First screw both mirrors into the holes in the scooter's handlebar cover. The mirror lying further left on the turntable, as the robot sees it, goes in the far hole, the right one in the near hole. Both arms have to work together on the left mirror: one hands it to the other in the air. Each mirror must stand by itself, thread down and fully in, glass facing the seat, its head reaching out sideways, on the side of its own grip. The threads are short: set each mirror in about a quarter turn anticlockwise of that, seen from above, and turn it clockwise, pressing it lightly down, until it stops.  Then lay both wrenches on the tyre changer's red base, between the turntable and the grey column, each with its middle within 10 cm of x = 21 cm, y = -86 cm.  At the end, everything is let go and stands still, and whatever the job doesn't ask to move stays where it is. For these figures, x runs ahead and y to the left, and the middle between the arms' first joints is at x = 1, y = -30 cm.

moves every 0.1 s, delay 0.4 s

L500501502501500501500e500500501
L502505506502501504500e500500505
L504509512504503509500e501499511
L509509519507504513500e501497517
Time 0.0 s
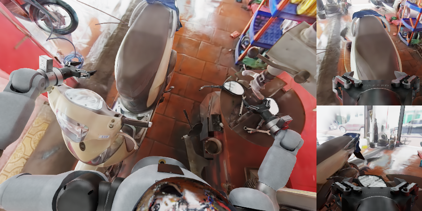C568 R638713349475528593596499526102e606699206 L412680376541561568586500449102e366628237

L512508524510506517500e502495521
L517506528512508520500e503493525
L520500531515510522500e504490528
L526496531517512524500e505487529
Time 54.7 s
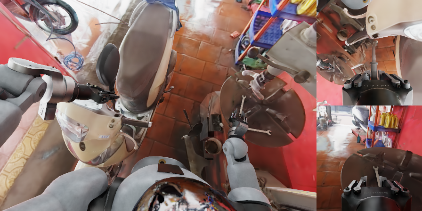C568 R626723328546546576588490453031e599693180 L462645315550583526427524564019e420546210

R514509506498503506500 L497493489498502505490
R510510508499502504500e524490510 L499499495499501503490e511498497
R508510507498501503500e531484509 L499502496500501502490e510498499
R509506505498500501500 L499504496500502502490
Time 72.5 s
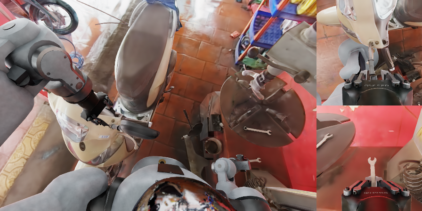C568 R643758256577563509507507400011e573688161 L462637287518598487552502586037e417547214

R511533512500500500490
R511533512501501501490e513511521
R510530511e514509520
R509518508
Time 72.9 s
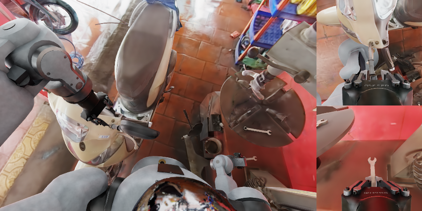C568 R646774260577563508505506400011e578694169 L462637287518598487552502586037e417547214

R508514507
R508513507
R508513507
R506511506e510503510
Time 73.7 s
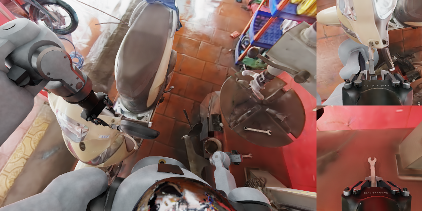C568 R651791265576565508504507400011e581699179 L462637287518598487552502586037e417547214

R505503505
R505504505e507501507
R504503504e508500506
R504500504
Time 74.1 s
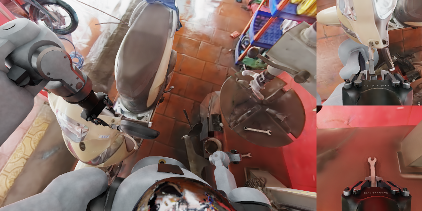C568 R652794266576564508504507400011e584700182 L462637287518598487552502586037e417547214

R503499503
R502499502
R501499502
R501499502
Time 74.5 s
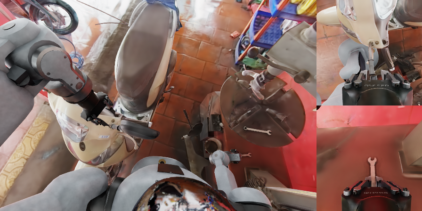C568 R653796266576564508504507400011e585700183 L462637287518598487552502586037e417547214

R502499502
R501499501
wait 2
R501499501500500500525
R501499501500500500525
R501500500500500500521
R500501499500500500506
hold
R500501498
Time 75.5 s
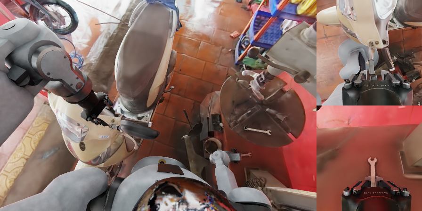C568 R653795267576564508505507400021e585700183 L462637287518598487552502586037e417547214

R500501498
R495495497
R490490497
R481473500
R474459503501498499500
R474450506502497498500
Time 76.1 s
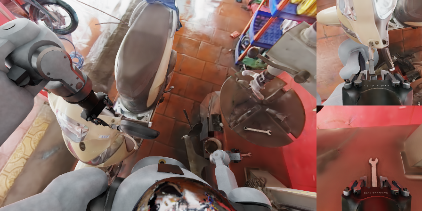C568 R653795267576564508504507400034e585700183 L462637287518598487552502586037e417547214

R477447507502497498500
R480445508502496498500
R482444508502496497500
R483444509502495497500e483493484
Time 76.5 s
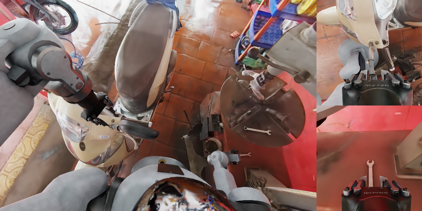C568 R646784265577563507505506400034e585697177 L462637287518598487552502586037e417547214

R484445511502495498500e478495485
R491447514503495500500
R498446521503494500500
R506452533502492499500e498507509
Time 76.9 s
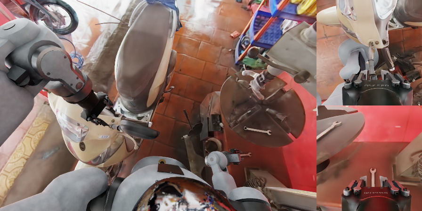C568 R638761267579560512511506401034e584692170 L462637287518598487552502586037e417547214

R510460543503492498500e495516519
R512472542502496500500
R511481537501498502500
R511484532501498502500e496520533
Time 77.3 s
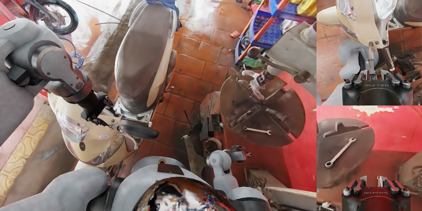C568 R636745272578560518518506402034e582692168 L462637287518598487552502586037e417547214

R509488522500499502500e490516525
R508495516
R511499514
R510501511500500501500
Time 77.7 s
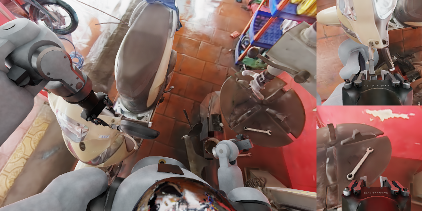C568 R639736286575561523525507403034e582698178 L462637287518598487552502586037e417547214

R509500510e497505511
R508498508e496505509
R506500507
R506499507
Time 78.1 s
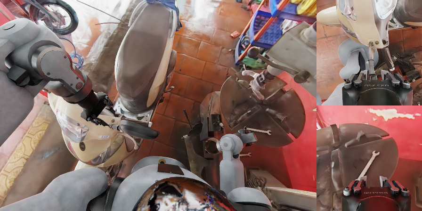C568 R643735293573564523525506403034e580703185 L462637287518598487552502586037e417547214

R506499507500499500500
R506499507
R505497505
R502497504
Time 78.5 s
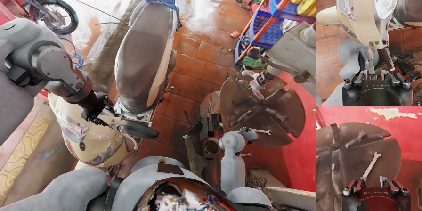C568 R645736295573564523525506403034e580704188 L462637287518598487552502586037e417547214

R501497502
R501497502
R501497502
R501497502
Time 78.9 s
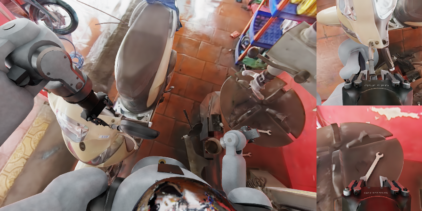C568 R647736296573565523525506403034e581704190 L462637287518598487552502586037e417547214

R501497502
R501498501
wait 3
R502501501
R504503501
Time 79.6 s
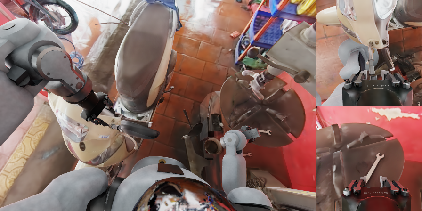C568 R647736297573564524526506404034e581704190 L462637287518598487552502586037e417547214

R505504501
R505505501
R506505501
R505505501
R505505501
R505505502
R505504501
